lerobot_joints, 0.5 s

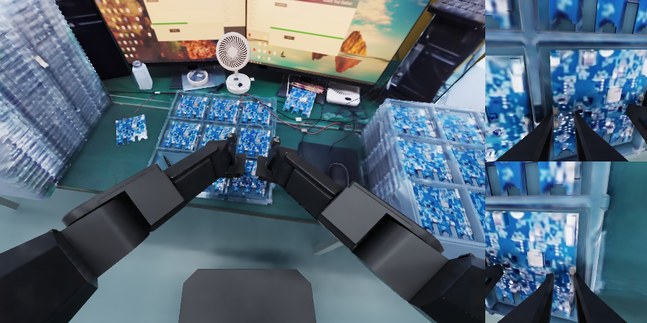R joints -25 6 46 -62 -50 -36 57, 541 -48 24, 13 22 -97, -10 -97 -23, 22. L joints 31 -9 -56 57 56 26 -58, 552 48 24, 7 -23 -97, -11 -97 22, 22. Torso joints 0. Base. Camera 216 25 677, 51 0 -86, 1 -100 0
{"right_j1.pos": -25.0, "right_j2.pos": 5.9, "right_j3.pos": 45.8, "right_j4.pos": -62.1, "right_j5.pos": -49.6, "right_j6.pos": -36.3, "right_j7.pos": 56.9, "right_grip.pos": 22, "left_j1.pos": 31.2, "left_j2.pos": -8.9, "left_j3.pos": -55.6, "left_j4.pos": 57.5, "left_j5.pos": 56.3, "left_j6.pos": 26.1, "left_j7.pos": -57.5, "left_grip.pos": 22, "t1.pos": 0.0, "forward.pos": 0.0, "left.pos": 0.0, "turn_left.pos": 0.0}

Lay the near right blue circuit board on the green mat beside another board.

{"right_j1.pos": -25.3, "right_j2.pos": 5.9, "right_j3.pos": 46.1, "right_j4.pos": -64.0, "right_j5.pos": -49.6, "right_j6.pos": -36.7, "right_j7.pos": 58.2, "right_grip.pos": 22, "left_j1.pos": 31.4, "left_j2.pos": -8.7, "left_j3.pos": -55.6, "left_j4.pos": 59.5, "left_j5.pos": 56.4, "left_j6.pos": 26.5, "left_j7.pos": -58.3, "left_grip.pos": 22, "t1.pos": 0.0, "forward.pos": 0.2, "left.pos": 0.0, "turn_left.pos": 0.0}
